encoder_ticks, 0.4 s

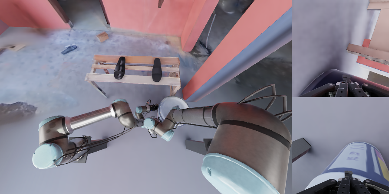R joints 144 -51 123 -142 -109 100, 199 -150 286, 9 -45 -89, 69 67 -27, 0. L joints 26 19 55 -226 -99 79, 434 -166 45, 25 -85 -46, 38 -35 86, 0. Camera 104 4 1178, 38 1 -92, 1 -100 -1
3686,1466,3445,434,803,3186,0,2348,2267,2670,-524,924,2952,0

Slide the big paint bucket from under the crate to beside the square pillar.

3702,1444,3511,434,740,3090,0,2284,2257,2718,-573,1045,2886,0
